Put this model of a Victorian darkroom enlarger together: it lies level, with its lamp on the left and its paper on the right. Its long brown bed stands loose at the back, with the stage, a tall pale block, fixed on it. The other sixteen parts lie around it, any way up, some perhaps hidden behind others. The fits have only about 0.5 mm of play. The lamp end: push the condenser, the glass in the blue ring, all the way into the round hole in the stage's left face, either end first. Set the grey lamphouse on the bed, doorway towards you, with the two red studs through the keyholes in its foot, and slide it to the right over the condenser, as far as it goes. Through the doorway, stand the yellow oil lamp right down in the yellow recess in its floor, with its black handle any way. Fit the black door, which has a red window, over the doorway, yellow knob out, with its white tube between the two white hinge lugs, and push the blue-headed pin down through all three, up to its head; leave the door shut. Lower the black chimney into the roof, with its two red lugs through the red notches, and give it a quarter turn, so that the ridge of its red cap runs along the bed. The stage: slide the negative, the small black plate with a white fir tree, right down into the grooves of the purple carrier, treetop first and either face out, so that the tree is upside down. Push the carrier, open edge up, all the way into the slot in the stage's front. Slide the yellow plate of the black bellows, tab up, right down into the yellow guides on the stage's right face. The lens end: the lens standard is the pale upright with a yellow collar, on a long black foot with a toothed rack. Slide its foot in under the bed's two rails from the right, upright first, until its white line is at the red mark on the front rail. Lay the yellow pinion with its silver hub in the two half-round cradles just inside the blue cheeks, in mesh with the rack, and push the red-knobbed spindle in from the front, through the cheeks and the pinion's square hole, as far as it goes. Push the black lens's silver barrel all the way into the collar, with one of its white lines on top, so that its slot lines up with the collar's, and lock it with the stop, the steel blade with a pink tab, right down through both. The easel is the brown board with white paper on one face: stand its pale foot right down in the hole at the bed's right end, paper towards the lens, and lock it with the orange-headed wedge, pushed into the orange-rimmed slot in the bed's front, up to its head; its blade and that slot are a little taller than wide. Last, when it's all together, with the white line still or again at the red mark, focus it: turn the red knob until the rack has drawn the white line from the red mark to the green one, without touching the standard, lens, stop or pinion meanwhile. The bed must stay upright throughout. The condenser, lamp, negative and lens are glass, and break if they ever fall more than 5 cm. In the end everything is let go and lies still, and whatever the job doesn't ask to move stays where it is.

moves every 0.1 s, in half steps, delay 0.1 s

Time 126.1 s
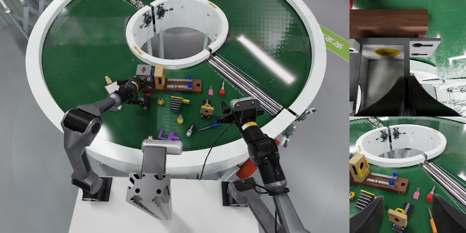C562 R552659351482535592598498521053 L457712415505559580400502505006

L504500498
L504502498
L504504498
L504506498
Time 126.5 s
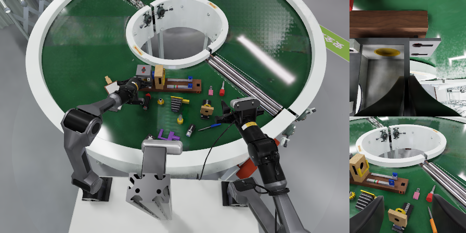C562 R552659351482535592598498521053 L457712415505559580400502505006

L504508498
L502508500
L502510500
L500512500
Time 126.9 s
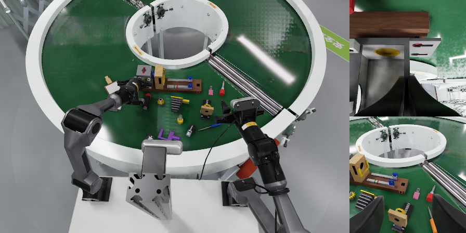C562 R552659351482535592598498521053 L458712415505559581400502505006

L500514500
L500514500
L500512500
L500514500
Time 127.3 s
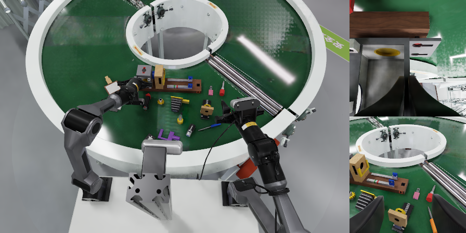C562 R552659351482535592598498521053 L458712415505558581400502505006

L500514500
L500514500
L500512500
L500512500
L500512500
L500510500
L500510500
L500510500
L500510498
L500510498
L500510498
L500510498
L500510498
L500510498
L502506496
L504502496
L502502496
L502502496
L502492496
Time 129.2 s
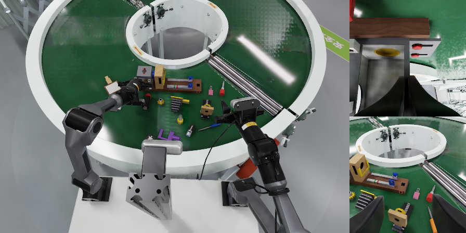C562 R552659351482535592598498521053 L458714415505559580400501505006

L502492496
L502492498
L502492498
L502492498
L502492498
L502492498
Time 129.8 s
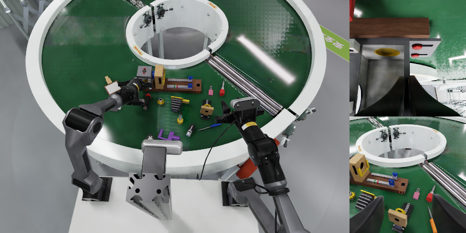C562 R552659351482535592598498521053 L458714415505560580400501505006

L502492498
L502494498
L500494500
L500494500
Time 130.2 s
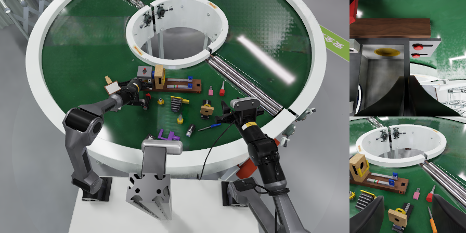C562 R552659351482535592598498521053 L458714415505560580400501505006

L498494500
L498494500
L498494500
L498496500
L498496502
L498496502
L500496502
hold
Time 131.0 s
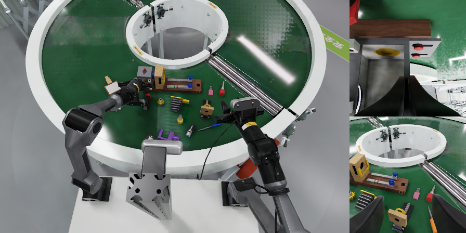C562 R552659351482535592598498521053 L458714415505560580400502505006

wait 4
L496500504502500502509
L494504506
L504504506
L510502504
L512504503
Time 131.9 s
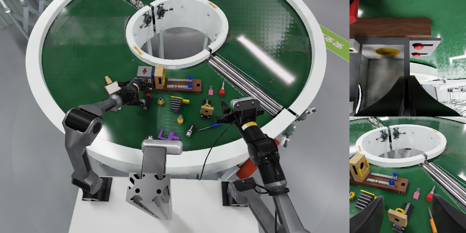C562 R552659351482535592598498521053 L458714415505559580400502505006

L518504503
L522502503
L524502503
L528502503
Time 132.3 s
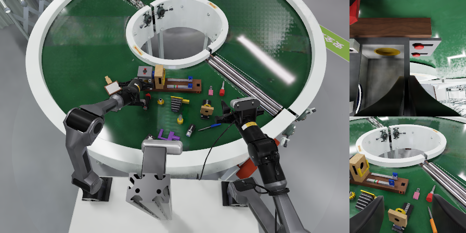C562 R552659351482535592598498521053 L458714415503559581400500503006

L532502500
L530502501
L530504501
L530502501500506498500
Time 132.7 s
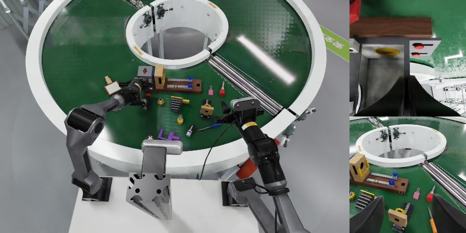C562 R552659351482535592598498521053 L459714415501559581400500501006

L530504501500506498500
L530502501500506498500
L530502501500506498500
L528502499500508498500
L524502499500506498500
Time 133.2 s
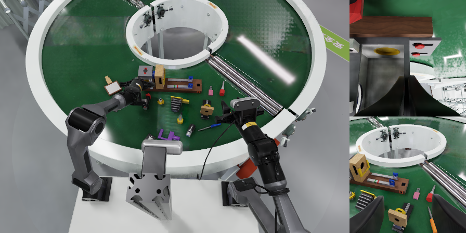C562 R552659351482535592598498521053 L459714416501559581400500501006

L518504499
L512502499
hold
L488504501
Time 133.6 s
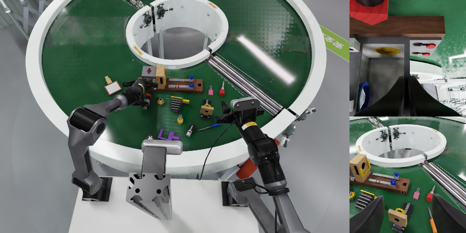C562 R552659351482535592598498521053 L464714415504559581400501504006

L488502501
L488502501
L488502501
L490504500
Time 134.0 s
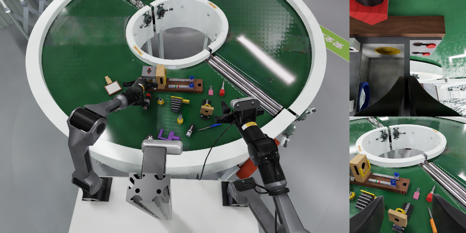C562 R552659351482535592598498521053 L464714415505558581400501505006

L492502500
L492502500
L492502500
L492502500
L496502500500500500490
